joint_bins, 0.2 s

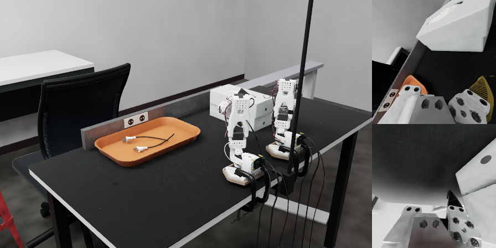R joints 62 -1 31 28 87, 132 -338 57, 26 -46 -85, 91 41 6, 33. L joints 38 -7 44 -10 -129, 219 -73 100, 70 -57 -44, -70 -39 -60, 76. Camera -653 949 636, 67 -62 -40, -68 -73 0

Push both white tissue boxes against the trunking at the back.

121 102 161 114 95 51 122 106 145 135 128 172
